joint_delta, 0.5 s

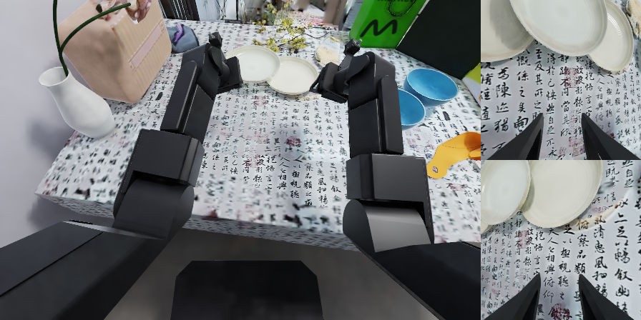R joints -31 3 -4 -77 -24 -8 76, 689 -198 114, 54 30 -79, -9 -91 -41, 40. L joints 37 6 -11 66 24 11 -70, 712 39 114, 47 -40 -79, -9 -91 41, 40. Torso joints 64. Base. Camera 218 24 543, 50 0 -87, 0 -100 0

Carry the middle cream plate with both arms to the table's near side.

R500500500500500500500499 L500500500500500500500499 B524495509
